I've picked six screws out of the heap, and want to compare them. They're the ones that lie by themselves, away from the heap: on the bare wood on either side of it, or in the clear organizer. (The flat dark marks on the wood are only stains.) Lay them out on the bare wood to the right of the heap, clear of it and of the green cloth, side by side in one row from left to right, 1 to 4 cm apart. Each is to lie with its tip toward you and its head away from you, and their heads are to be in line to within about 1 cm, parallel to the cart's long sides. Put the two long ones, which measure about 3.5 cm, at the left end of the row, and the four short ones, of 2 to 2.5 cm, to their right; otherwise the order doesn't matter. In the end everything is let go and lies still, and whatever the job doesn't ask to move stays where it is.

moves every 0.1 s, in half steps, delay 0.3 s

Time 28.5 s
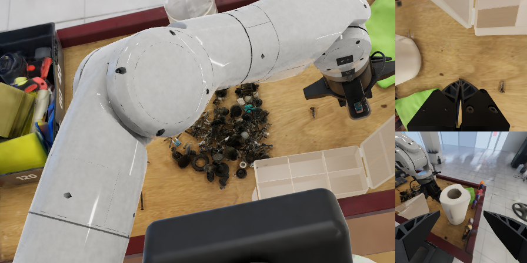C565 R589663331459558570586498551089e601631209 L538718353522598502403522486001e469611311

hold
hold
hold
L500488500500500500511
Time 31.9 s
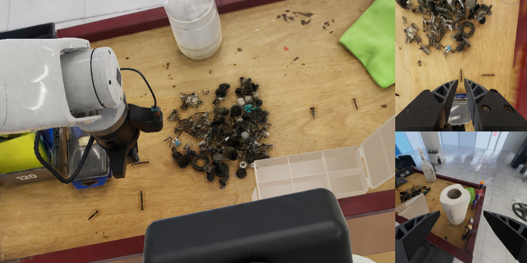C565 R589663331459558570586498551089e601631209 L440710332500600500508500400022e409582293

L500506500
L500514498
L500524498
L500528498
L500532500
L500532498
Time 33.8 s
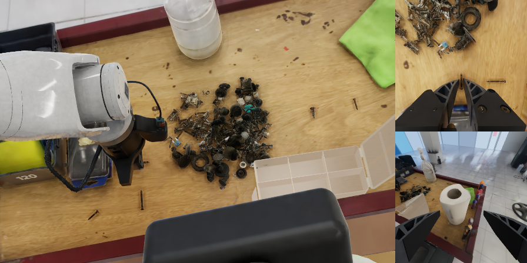C565 R589663331459558570586498551089e601631209 L440719332500600500509500400016e409588297

L501502496498500500495
hold
hold
hold
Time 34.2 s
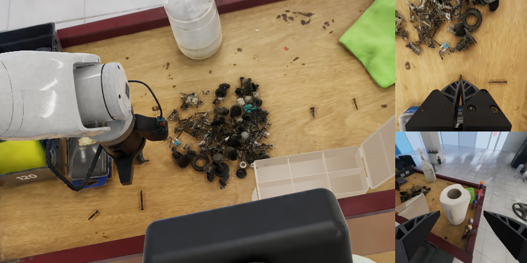C565 R589663331459558570586498551089e601631209 L440719333500600500508500400003e409588297

hold
L500488498500500500504
L500476498
L498468502
L495466505
L497466506
L497466508
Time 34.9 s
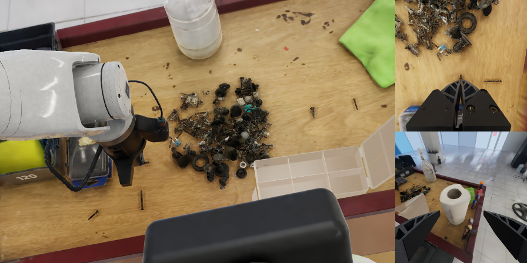C565 R589663331459558570586498551089e601631209 L441717331500600499508499400003e409587296

L497470506
L497482506
L497492504
L497496504
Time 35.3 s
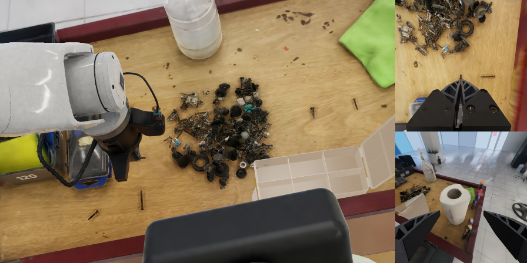C565 R589663331459558570586498551089e601631209 L440711332500600499508499400003e409583293

L497496504
L497496504
L497496504
L497498504
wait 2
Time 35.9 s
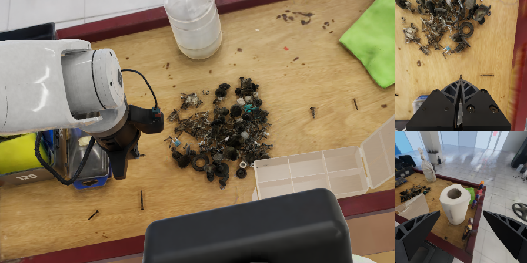C565 R589663331459558570586498551089e601631209 L440710332500600500508500400003e409582293

L508498511502506498500e505500505
L535496537505524497500e523502520
L572496565509548495500e549508537
L614496579511570493500e573514553
L645498571507588495500e590522559
L668500554504600499500e605532559
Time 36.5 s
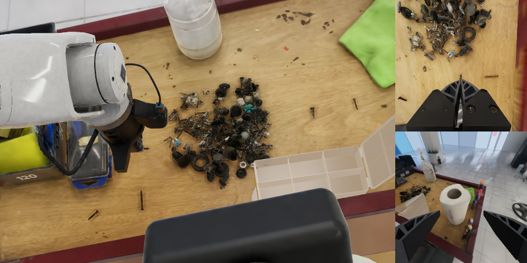C565 R589663331459558570586498551089e601631209 L445709337502600502496502400003e412582295

L678506529502606502500e614540553
L673508507499604506500e615546543
L657508492499594508500e607546531
L633508487499580508500e594544520
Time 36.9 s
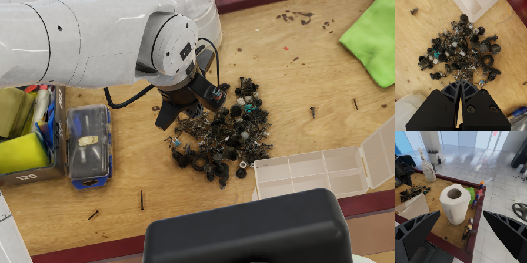C565 R589663331459558570586498551089e601631209 L473708350507600503437507423003e429587305

L601506484501560508500e573536510
L562504489501536506500e546524505
L529502492500514502500e520512503
L508502499
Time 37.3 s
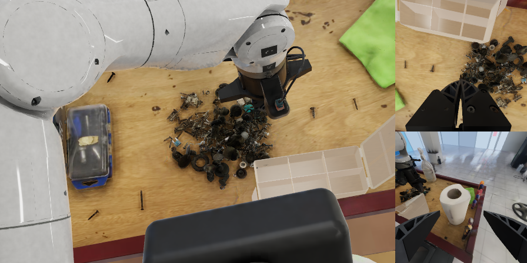C565 R589663331459558570586498551089e601631209 L501708349502600500403501475003e448594311

hold
hold
hold
hold
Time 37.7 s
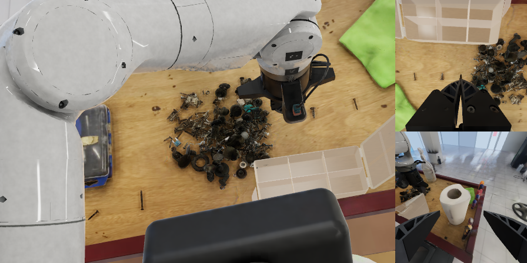C565 R589663331459558570586498551089e601631209 L506709348500600500401500485003e453597312

hold
L502512498
L502524498
L503532496
L500532498
L500532498
L500530498
L500524498e516506498
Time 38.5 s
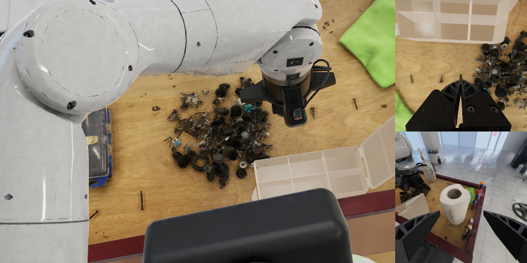C565 R589663331459558570586498551089e601631209 L507713348500600500401500485003e454599312

L500516500e516500498
L498508500
hold
L500502500500502500514
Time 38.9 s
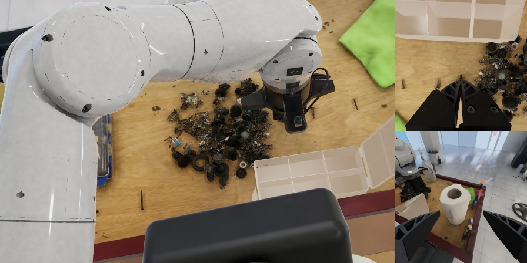C565 R589663331459558570586498551089e601631209 L507718348500600500401500485003e456602313

L500502500500502500511
L500500500500500500507
hold
hold
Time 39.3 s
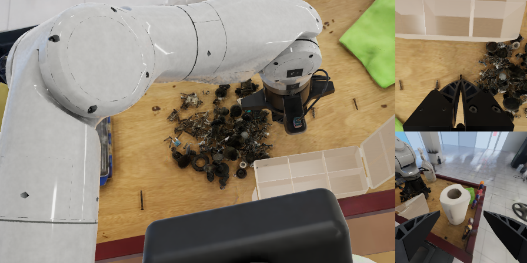C565 R589663331459558570586498551089e601631209 L507719348500600500401500486009e457602313

hold
L500488500500500500510
L500476500500500500510
L500470500500500500506
L500468500
L500474500
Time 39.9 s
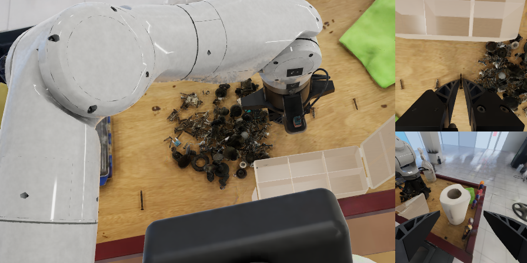C565 R589663331459558570586498551089e601631209 L507718348500600500401500486019e456601312

L500474500
L500472498
L500468500
L500468500
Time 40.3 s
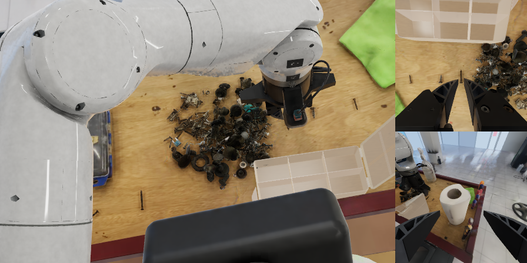C565 R589663331459558570586498551089e601631209 L507712348500600500401500486022e455598312

L500474500
L500486500500540500500
L500494498498580500500
L500498500500592500500
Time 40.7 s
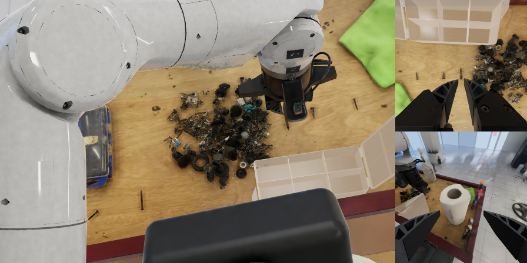C565 R589663331459558570586498551089e601631209 L507707348500600500401500486022e454594311

L500500502500590500500
L500500498500590500500
L502502498498590498500
L503502496498552498500
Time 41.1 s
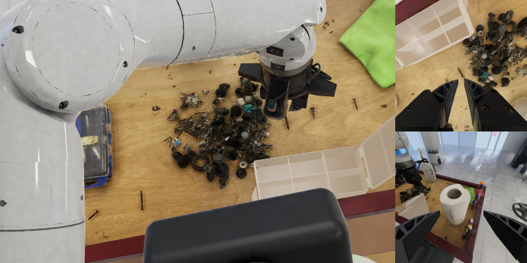C565 R589663331459558570586498551089e601631209 L507705348499600500409499541022e454594311

L503502494498520498500e498502502
Le508490497
hold
hold
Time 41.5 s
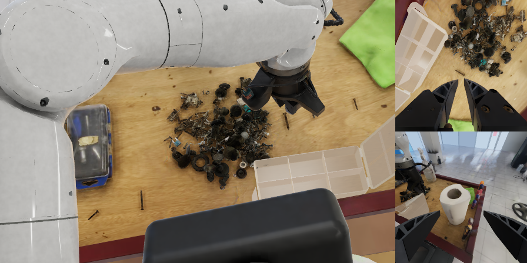C565 R589663331459558570586498551089e601631209 L507705348500600500437500578022e449598312

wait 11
L486502514500496498500e494502501
L448508551503486496500e471504502
L391512600507472493500e445508502
L330518627509464491500e419510499
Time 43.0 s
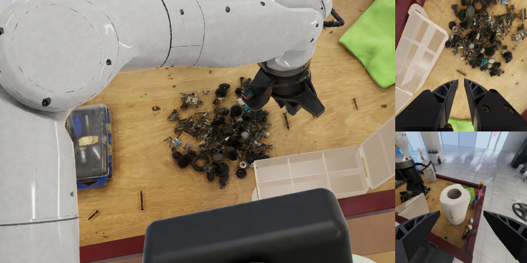C565 R589663331459558570586498551089e601631209 L507705348500600500438500578022e449597312

L278522626509462493500e404514492
L245522603509462495500e399518486
L234522567504466499500e402518480
L249520531502472500500e413518475
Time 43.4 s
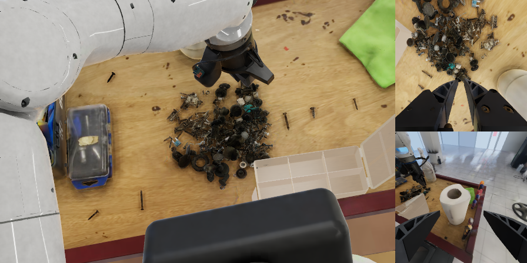C565 R589663331459558570586498551089e601631209 L483708367506600505425501567022e438598311

L297518503500480502500e432516478
L370512491498488502500e458510484
L446506494500494500500e483506493
L488502498
